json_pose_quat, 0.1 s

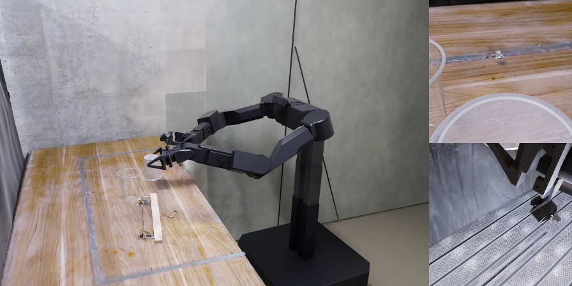R 740 -57 156, 73 63 27, -66 75 1, 99. L 898 87 128, 94 -25 -24, -26 -97 1, 68. Base. Camera 1255 1649 790, -36 -87 -34, -92 39 0
{"right": {"position": [0.740, -0.057, 0.156], "rotation": [0.743, -0.209, 0.569, 0.285], "gripper": 0.099}, "left": {"position": [0.898, 0.087, 0.128], "rotation": [0.082, 0.780, -0.100, 0.612], "gripper": 0.068}, "base": [0.000, 0.000, 0.000]}

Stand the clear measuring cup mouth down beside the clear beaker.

{"right": {"position": [0.740, -0.058, 0.156], "rotation": [0.743, -0.208, 0.568, 0.285], "gripper": 0.100}, "left": {"position": [0.900, 0.087, 0.116], "rotation": [0.075, 0.781, -0.086, 0.615], "gripper": 0.028}}
